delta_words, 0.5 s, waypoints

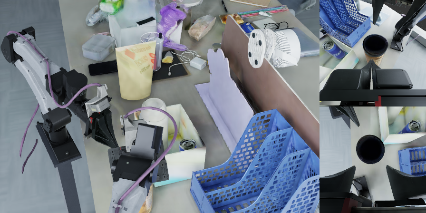R -57 824 695, -16 67 73, 97 -2 23, 86. L -124 836 812, 74 25 -63, -65 -2 -76, 0. Camera 1034, 0 65 76, 100 0 0

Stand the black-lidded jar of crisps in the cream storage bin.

R down 5 tipaway 0 open 1 L right 1 up 1 away 2 cw 1 tipright 1
